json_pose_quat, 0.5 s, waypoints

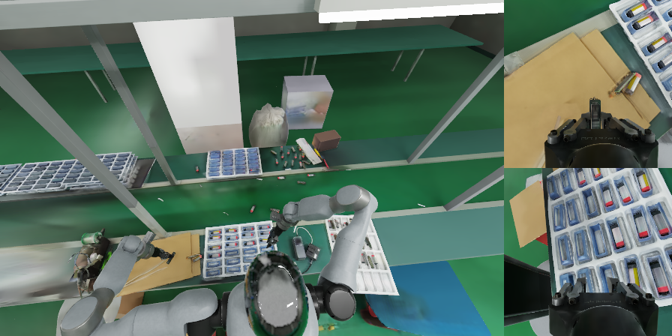R 330 -56 106, -22 45 -87, 92 -19 -33, 34. L 327 513 87, 10 -31 -94, -51 -83 22, 16. Camera -65 42 1298, 64 -4 -77, -9 -100 -3
{"right": {"position": [0.330, -0.056, 0.106], "rotation": [0.253, -0.770, -0.584, -0.047], "gripper": 0.034}, "left": {"position": [0.327, 0.513, 0.087], "rotation": [0.139, 0.952, -0.255, 0.092], "gripper": 0.016}}

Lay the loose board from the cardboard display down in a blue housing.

{"right": {"position": [0.326, -0.053, 0.164], "rotation": [0.472, -0.785, -0.396, -0.063]}, "left": {"position": [0.327, 0.421, 0.128], "rotation": [0.263, 0.935, -0.207, 0.117], "gripper": 0.012}}
